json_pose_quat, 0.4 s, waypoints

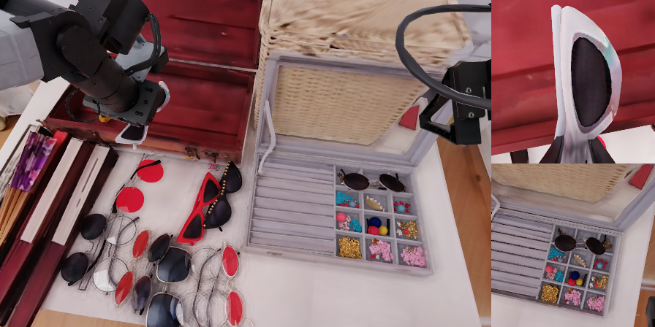R 275 -313 308, 46 5 -89, 10 -100 0, 98. L 420 92 119, 34 -13 -93, -34 -94 0, 15. Camera 72 -54 552, 50 -6 -86, -2 -100 6
{"right": {"position": [0.275, -0.313, 0.308], "rotation": [0.013, -0.970, -0.047, -0.237], "gripper": 0.098}, "left": {"position": [0.420, 0.092, 0.119], "rotation": [0.032, 0.968, -0.170, 0.184], "gripper": 0.015}}

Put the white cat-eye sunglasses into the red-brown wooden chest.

{"right": {"position": [0.276, -0.313, 0.309]}, "left": {"position": [0.510, 0.129, 0.092], "rotation": [0.030, 0.972, -0.161, 0.168], "gripper": 0.000}}
